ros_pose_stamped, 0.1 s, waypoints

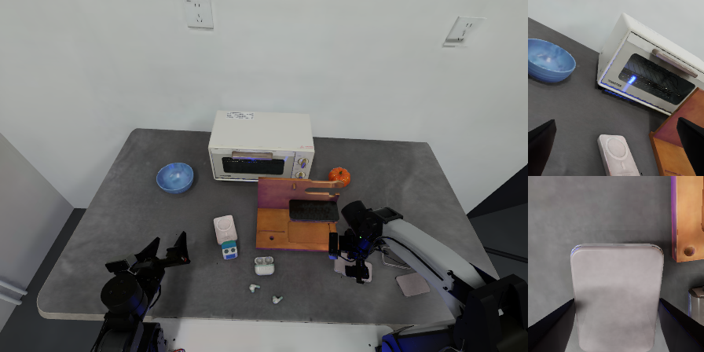R 228 -229 65, 1 -1 -100, 99 -15 1, 59. L 227 275 186, 98 -14 -16, -4 -87 50, 88. Camera -70 46 812, 64 -1 -77, 2 -100 3
right_pose: {position: {x: 0.2283, y: -0.2287, z: 0.0648}, orientation: {x: 0.758, y: 0.652, z: -0.001, w: 0.009}}
right_gripper: {position: 0.0591}
left_pose: {position: {x: 0.2275, y: 0.2755, z: 0.1864}, orientation: {x: 0.749, y: 0.144, z: 0.611, w: 0.213}}
left_gripper: {position: 0.0878}

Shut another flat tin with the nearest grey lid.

right_pose: {position: {x: 0.2292, y: -0.2523, z: 0.0681}, orientation: {x: 0.776, y: 0.631, z: -0.001, w: 0.008}}
right_gripper: {position: 0.0182}
left_pose: {position: {x: 0.2275, y: 0.2755, z: 0.1865}, orientation: {x: 0.749, y: 0.144, z: 0.611, w: 0.213}}
